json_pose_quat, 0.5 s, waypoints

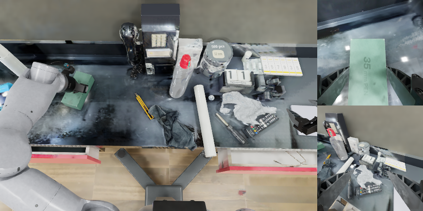R 357 -407 264, 78 30 -55, 37 -93 1, 82. L 521 404 38, 34 -10 -94, -29 -96 -1, 74. Camera 114 43 899, 35 0 -94, 1 -100 0
{"right": {"position": [0.357, -0.407, 0.264], "rotation": [0.082, -0.865, -0.168, -0.465], "gripper": 0.082}, "left": {"position": [0.521, 0.404, 0.038], "rotation": [0.023, 0.973, -0.144, 0.178], "gripper": 0.074}}

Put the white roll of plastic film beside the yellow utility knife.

{"left": {"position": [0.522, 0.404, 0.038], "rotation": [0.021, 0.974, -0.144, 0.175], "gripper": 0.083}}
